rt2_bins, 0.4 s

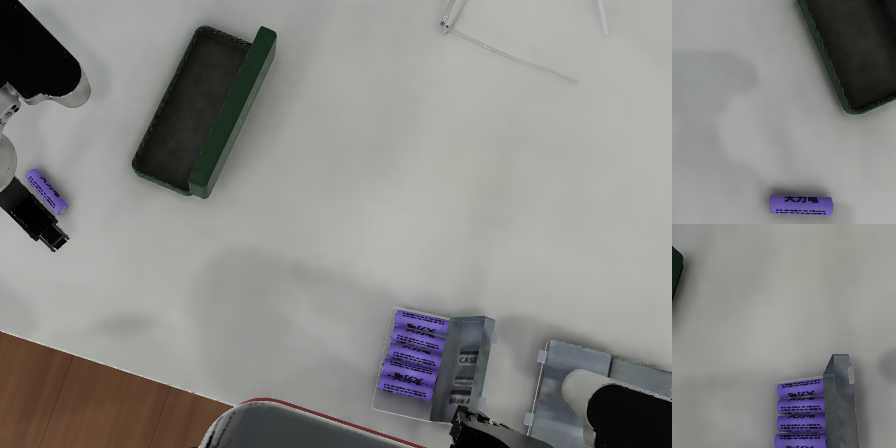R 180 -79 59, 32 46 -83, 6 -88 -46, 9. L 250 341 68, -1 -1 -100, -49 -87 1, 58. Camera 96 16 1017, 22 6 -97, 28 -96 0

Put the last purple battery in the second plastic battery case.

0 128 128 128 128 128 128 241 130 140 128 129 127 123 1
